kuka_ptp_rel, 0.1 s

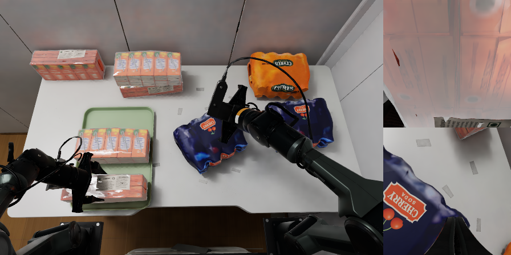R joints 30 87 -54 -7 23 -38, 346 -109 202, 56 32 -77, 82 -34 46, 0. L joints 16 75 -24 -31 58 -55, 141 247 106, -6 -45 -89, 100 -1 -7, 70. Camera 2 -2 862, 40 -3 -92, -1 -100 2

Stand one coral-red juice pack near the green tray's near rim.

L: PTP_REL {A1 0.10, A2 0.21, A3 0.47, A4 -0.16, A5 -0.55, A6 0.41}
L: GRIP(29.9)
